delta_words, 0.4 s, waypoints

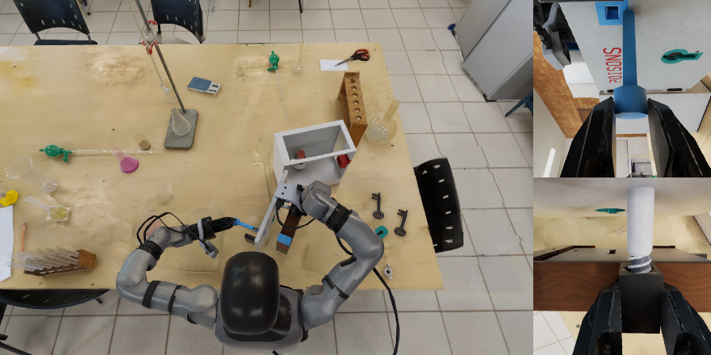R 81 814 290, -24 97 9, 39 1 92, 24. L -111 827 259, 96 2 28, -2 100 2, 22. Camera 1024, -1 90 44, 100 1 0

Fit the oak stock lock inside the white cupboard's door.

R left 10 away 4 tipaway 0 close 24 L near 1 close 12
